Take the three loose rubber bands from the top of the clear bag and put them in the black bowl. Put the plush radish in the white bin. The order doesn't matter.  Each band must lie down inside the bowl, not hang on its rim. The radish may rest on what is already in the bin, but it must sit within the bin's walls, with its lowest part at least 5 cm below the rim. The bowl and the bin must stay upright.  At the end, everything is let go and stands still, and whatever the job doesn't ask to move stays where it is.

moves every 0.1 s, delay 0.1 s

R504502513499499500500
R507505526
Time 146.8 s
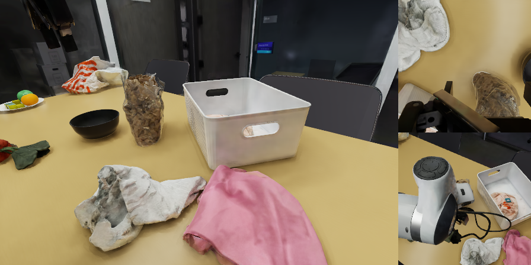C527 R431509354505599512424495565088e386446234

R514508549497497501500
R520511568496496501500
R526513583495496501500
R529515591494496501500
R531516595494496502500
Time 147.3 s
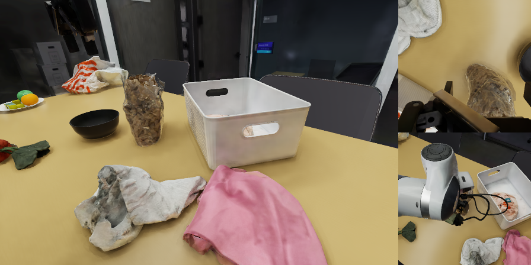C527 R435513370504599510421497561088e394441249

R530515597494496502500
R529516596495497502500
R528518594495497502500
R524521581495497502500
R521522569494498502500
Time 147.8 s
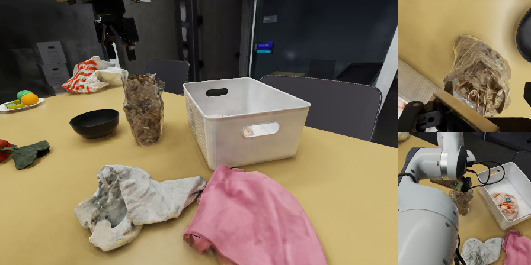C527 R445521401502600505417499556088e412441281

R515517550495499502500
R510511535496499501500
R505503521
R503496511
R501493505
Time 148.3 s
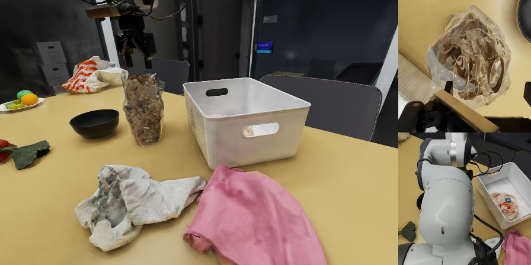C527 R450529416499600501416499554088e423448298

R501492502
R501493501
R501495500
R501497501
hold
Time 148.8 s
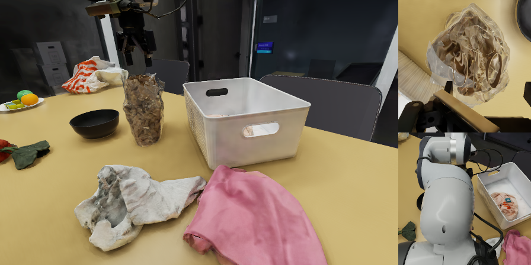C527 R450527417500600500416500554088e424449300

hold
hold
hold
hold
hold
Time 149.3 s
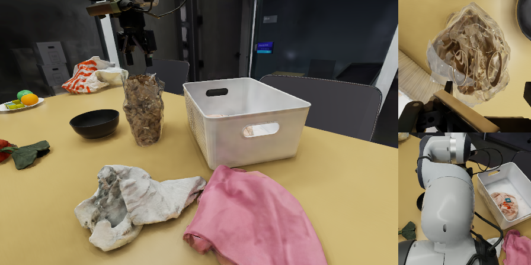C527 R450527417500600499416500554088e424450300

hold
R501506492500503500500
R502513484500505501500
R502520484500504501500
R503524486501503500500
R502521490502502500500
R501517492503502500500
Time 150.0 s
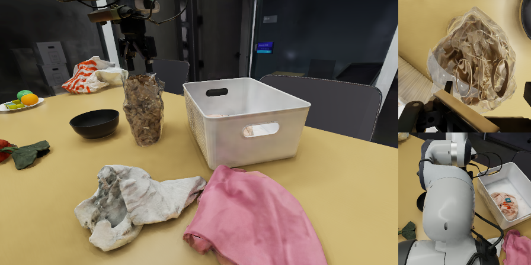C527 R450532415500600497418501557088e424450300

R501510494503501500500
R502505495503501500500
R502501495503501500500
R502500495503501500500
R502500495503501500500
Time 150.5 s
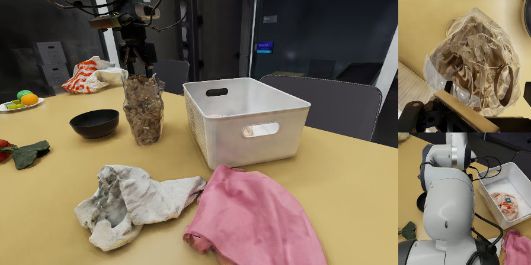C527 R450536414500600497418501558088e424449300

R502500495503501500500
R501500494
R500500494
R498500496
R498500498
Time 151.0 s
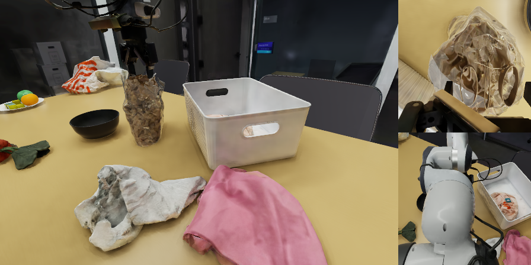C527 R451536413500600500419501559088e424448298

hold
R499501502
R500501502
R500501502
R500501502
R501501502
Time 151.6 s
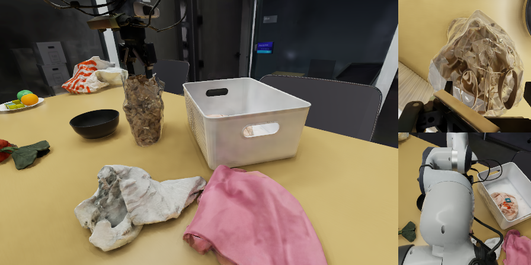C527 R450536413500600500419500559088e423448297

R501501502
R500501502
R500501503
R500501503
R500501503500500500460
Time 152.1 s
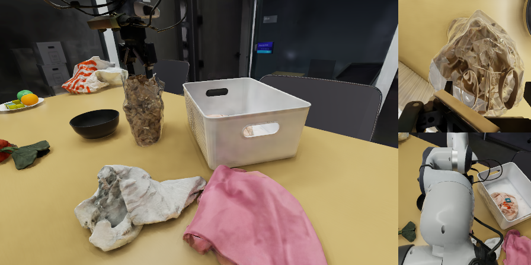C527 R450536413500600500419500558088e423448297

R500500503500500500460
R500500502500500500460
R500499502500500500460
R500499502500500500460
R500499502500500500460
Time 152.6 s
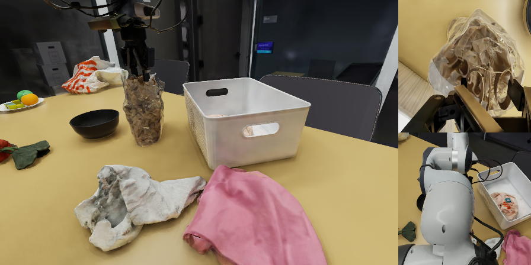C527 R450536413500600500419500558050e423448297

R500499501500500500460
R499500500500500500465
R499501499499500500466
R499500499499500500466
R499500499499500500466
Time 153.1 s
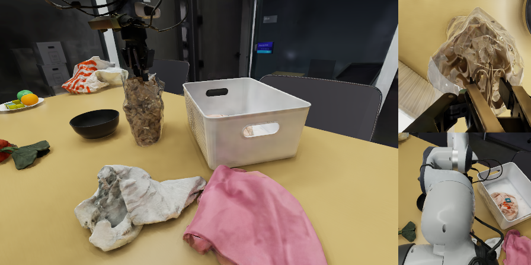C527 R451536414500600500419499558034e423448298

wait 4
R492489500
R485478501
R467472503500488500490
R453470505501478499490
R443474504501468499490
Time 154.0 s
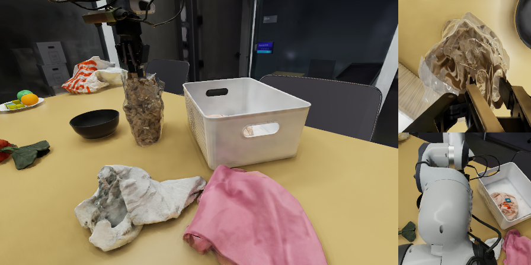C527 R445531415499600499415499553034e422448298

R440478502501462499490
R441483501500459499490
R443487501500458498490
R446496501501458498490
R448504502501457498490
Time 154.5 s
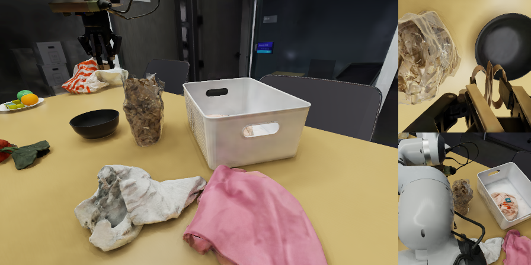C527 R419525418497600499400497507034e418447299

R458523502501457497490
R467540503501457497490
R480556504502457497490
R488565505502457498490
R495566504503458498490
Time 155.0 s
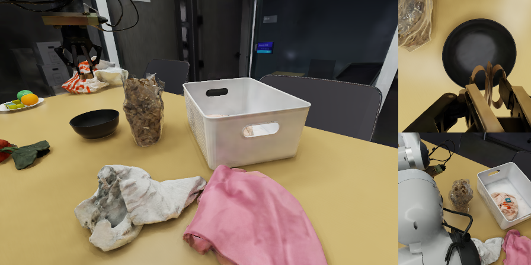C527 R402535419498600498412497453034e416449302

R499565503503460499490
R501553502503472499490
R503542501503483499490
R504527501504492498490
R505517502504495498490
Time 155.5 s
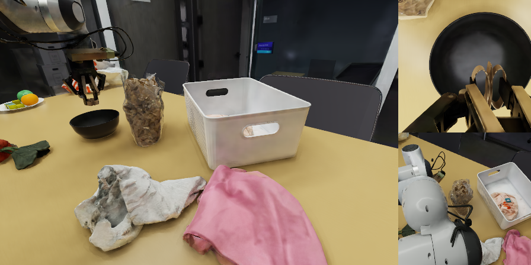C527 R399557419498600496435496424034e418453308

R505508501504497498490
R505503501504498498490
R505501501504499498490
R506500500504499498490
R506500500504499498490
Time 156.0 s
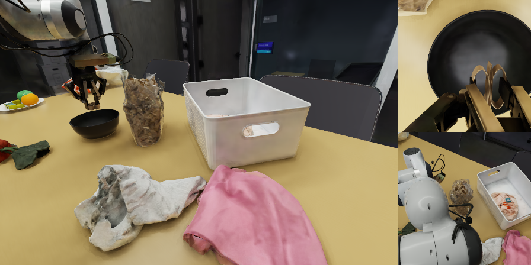C527 R399560420498600497437496423034e419454309

R506500500503499498490
R505500498503499498490
R504498497
R503497497
R502496497
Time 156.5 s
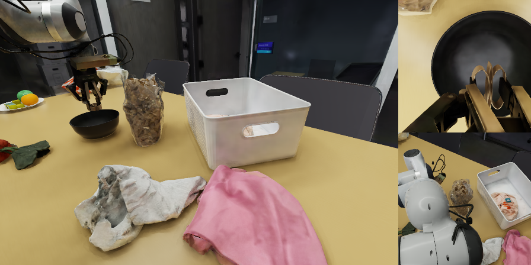C527 R400561420499600500437499422034e419454309

R501497498
hold
hold
hold
R499501502
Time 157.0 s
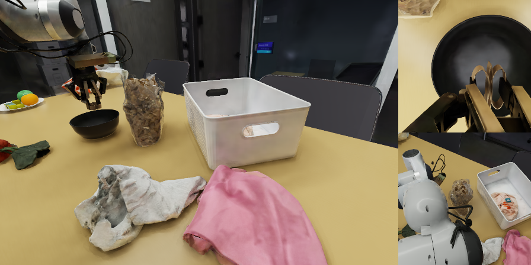C527 R401560419500600500438500422034e419453307

R499501502
R499501502
R499501502
R499501502
R499501502
R499501502
R498515500
R497529498
R497545496
R499556495
R500552496
R500543498
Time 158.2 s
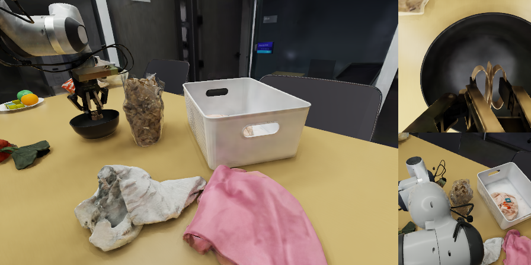C527 R400571418499600500439499421034e420455310

R500530500
R499519501
R500510501
R500505501
R500502500500502498526
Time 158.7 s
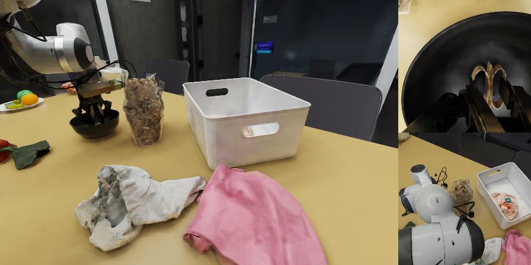C527 R400582418498600500439498421034e422459315

R501501500500502498526
R501501500500502498526
R501501500500502498519
R501501500500502498509
hold
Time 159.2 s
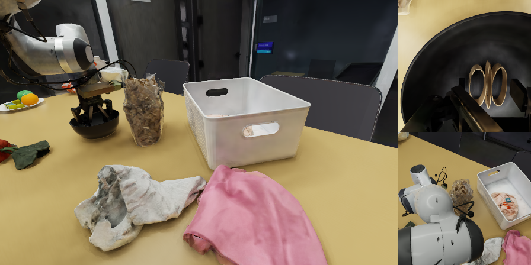C527 R400582418499600500438499421060e422459315

hold
hold
R501498501
R501498501
hold
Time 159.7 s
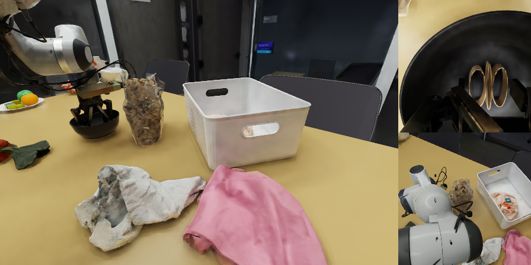C527 R400582418500600500437500422060e421459315

hold
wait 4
R498485498
R497471497
R488450489
R478434479498499501500
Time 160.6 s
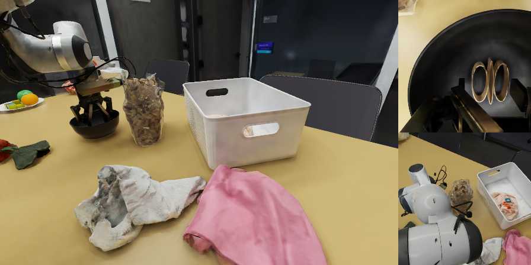C527 R400579419501600501437501422060e420458313

R461436463496492505500
R449444449494484508500
R442466437493477510500
R439485431492474511500
R438501429491473512493
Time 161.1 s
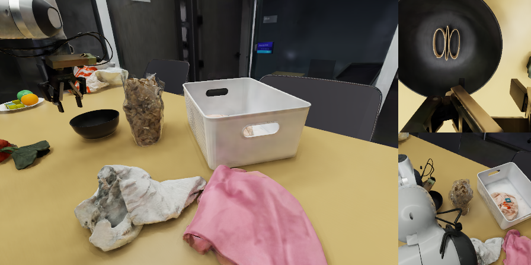C527 R382558408494600497450495414060e414449302

R438509430491472513493
R440513433492472513493
R441514436493473513500
R451514446494478510500
R459513455496483509500
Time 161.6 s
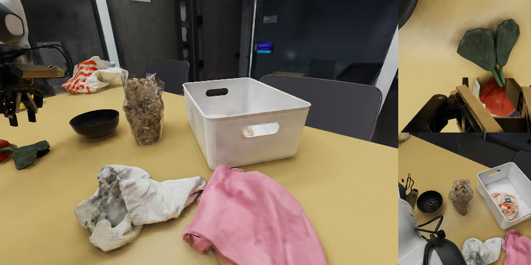C527 R357561386484597484483481403051e408445295

R472511470498489506500
R482510481499494505500
R490506491500497504500
R494503495500499504500
R494501498500499504500
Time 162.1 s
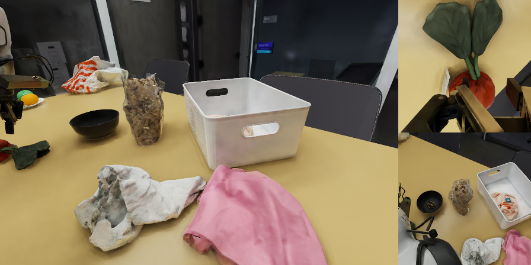C527 R349565376483596478495477403051e407445295

R494501498501499504500
R494501498501499504500
R494500498500499504500
R496500498
R498499499
hold
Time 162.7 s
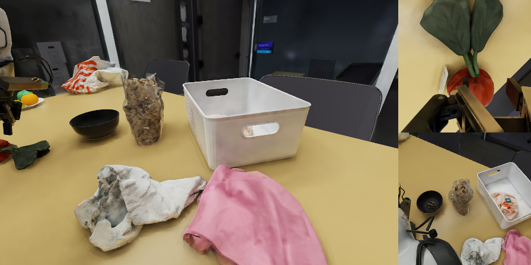C527 R348565376481596478496477403051e407445295

hold
hold
hold
hold
hold
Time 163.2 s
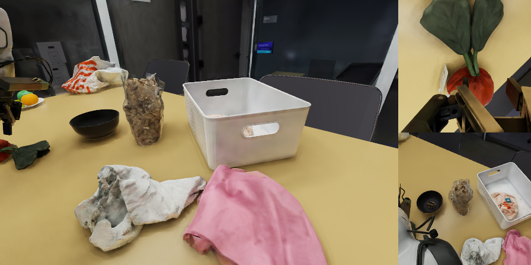C527 R347565376480595478497477403051e407445295

hold
R506508503502497499500
R511516506504494499500
R513527507504494498500
R513535507504495498500
R508536505502496499500
R503534504
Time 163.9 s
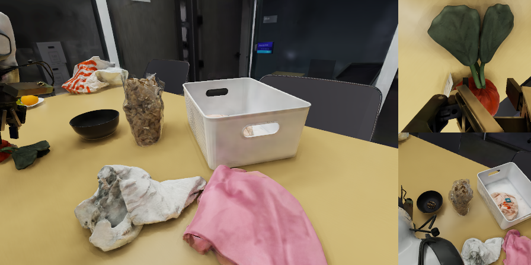C527 R351571377481597482501482402051e408445296

R500528504
R499522504
R498516504
R498511504
R498508504
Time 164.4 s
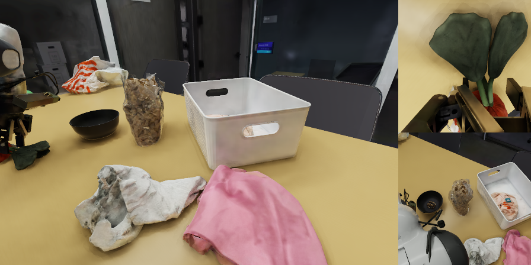C527 R352578377480596482502482402051e410448300

R498507504
R499507504
R498506503
R498504503
R498502504
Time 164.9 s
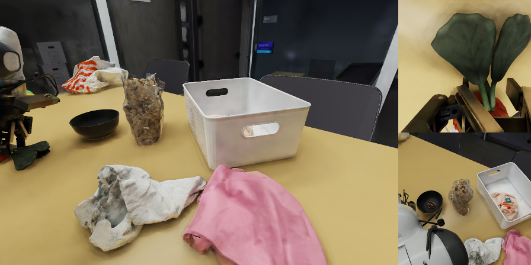C527 R352580377482597482504482402051e410448301

R498500503
R499499502
hold
hold
R501499499
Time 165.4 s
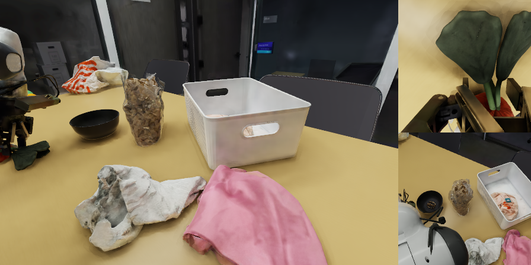C527 R351580378482597482503482402051e410449303

R501499498
R501499498
R501499498
R501499498
R501499498
R501499498
R501499498500500499460
R501499498500500499460
R501499498500500499460
R501499499500500499462
R502499499500500499472
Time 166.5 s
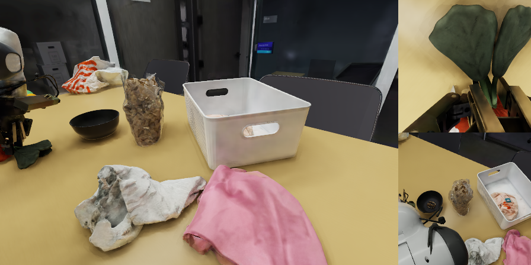C527 R351580378482597482503482402024e410449303

R502499499500500500481
R501499500500500500481
R501499500500500500481
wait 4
R506486501
R511473503
R525453507
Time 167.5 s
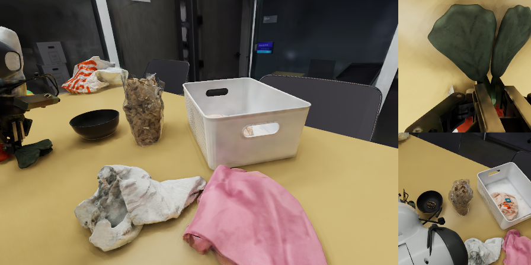C527 R352579378483597481502481402019e410448301

R536438511
R548431515503500500490
R555430517505500499490
R560433517506501498490
R562437517507501497490
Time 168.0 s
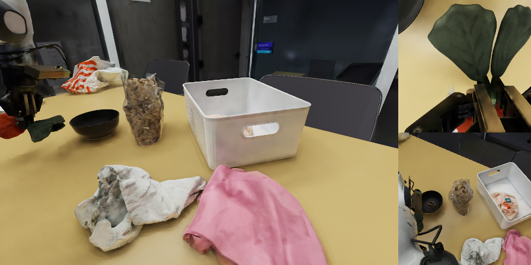C527 R369558383486598484500484401019e407442288

R564441518507501497490
R565444519507500498490
R566448520507500498490
R569451522506500498490
R571456523506500498490
